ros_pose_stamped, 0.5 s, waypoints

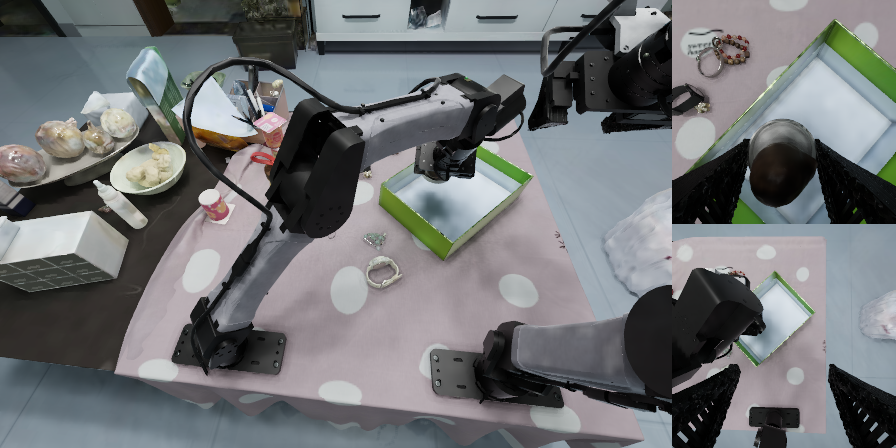R 275 -269 304, 46 2 -89, 1 -100 -2, 94. L 393 -154 98, 49 -3 -87, -7 -100 -1, 67. Camera -83 0 551, 56 10 -82, 11 -99 -5
right_pose: {position: {x: 0.2754, y: -0.2689, z: 0.3037}, orientation: {x: -0.971, y: 0.000, z: -0.237, w: 0.013}}
right_gripper: {position: 0.0940}
left_pose: {position: {x: 0.3927, y: -0.1536, z: 0.0980}, orientation: {x: 0.967, y: -0.033, z: 0.254, w: 0.004}}
left_gripper: {position: 0.0673}

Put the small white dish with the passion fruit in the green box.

left_pose: {position: {x: 0.3910, y: -0.1529, z: 0.0263}, orientation: {x: 0.967, y: -0.034, z: 0.251, w: -0.004}}
left_gripper: {position: 0.0624}
